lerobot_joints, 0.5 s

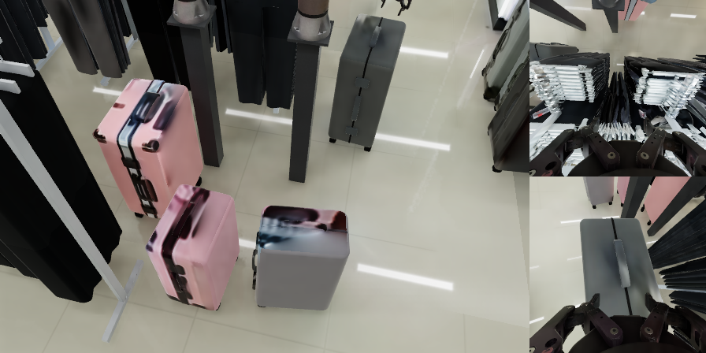R joints 47 -31 83 -126 -88 -26, 555 -570 745, -18 22 -96, 29 94 16, 88. L joints 73 -126 111 -102 -81 -16, 376 319 1382, 48 2 -87, -3 100 1, 88. Camera -1523 -431 1997, 59 15 -80, 23 -97 -1
{"right_j1.pos": 47.2, "right_j2.pos": -30.8, "right_j3.pos": 83.1, "right_j4.pos": -125.7, "right_j5.pos": -88.0, "right_j6.pos": -26.4, "right_grip.pos": 100, "left_j1.pos": 73.1, "left_j2.pos": -126.1, "left_j3.pos": 110.8, "left_j4.pos": -102.0, "left_j5.pos": -80.5, "left_j6.pos": -15.8, "left_grip.pos": 100}

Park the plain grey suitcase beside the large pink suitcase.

{"right_j1.pos": 55.5, "right_j2.pos": -16.3, "right_j3.pos": 48.0, "right_j4.pos": -105.1, "right_j5.pos": -87.6, "right_j6.pos": -25.3, "right_grip.pos": 100, "left_j1.pos": 73.1, "left_j2.pos": -126.1, "left_j3.pos": 110.8, "left_j4.pos": -102.0, "left_j5.pos": -80.5, "left_j6.pos": -15.8, "left_grip.pos": 100}
